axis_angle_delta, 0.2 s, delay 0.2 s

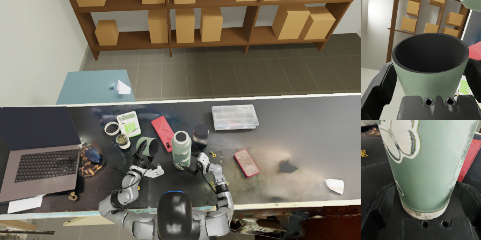R 353 -42 65, 45 88 -14, 89 -46 -1, 82. L 311 127 311, 93 -36 -2, -12 -27 -96, 82. Camera -128 -16 1148, 57 0 -82, -3 -100 -2

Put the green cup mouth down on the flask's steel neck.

right position: 0.0 0.0 0.0; gripper: 7.5
left position: 1.2 -1.4 3.8; rotation: 0.93 -0.33 0.19 19.3; gripper: 4.1
